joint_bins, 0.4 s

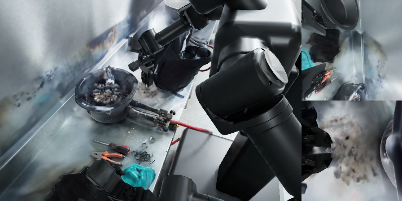R joints -58 -48 89 -74 -24 47 39, 437 -368 16, 1 1 -100, 89 -47 0, 18. L joints 48 22 39 -140 34 40 -17, 324 395 230, 81 -12 -58, -14 -99 1, 82. Camera 59 544 844, 25 -66 -71, -93 -36 1

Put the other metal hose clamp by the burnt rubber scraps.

126 126 128 123 129 131 129 0 128 128 128 128 128 128 128 255
